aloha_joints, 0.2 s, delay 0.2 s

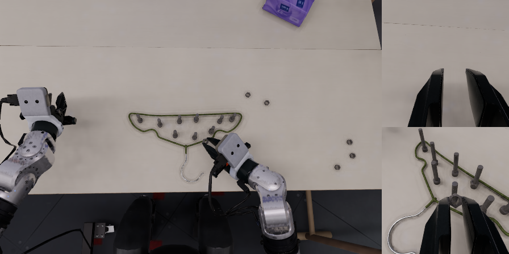R joints -13 -19 11 -28 1 51 46, 291 -28 71, 48 73 -48, 83 -56 -2, 12. L joints -6 74 -17 -6 -84 11 26, 339 334 94, 85 21 -48, 24 -97 0, 22. Camera 151 24 719, 26 -1 -97, 15 -99 5
[-0.100, 1.297, -0.291, -0.106, -1.466, 0.185, 0.448, 0.27, -0.226, -0.331, 0.199, -0.484, 0.024, 0.897, 0.795, 0.15]

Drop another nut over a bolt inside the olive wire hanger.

[-0.100, 1.297, -0.291, -0.106, -1.466, 0.185, 0.448, 0.27, -0.243, -0.317, 0.210, -0.468, 0.014, 0.890, 0.778, 0.00]
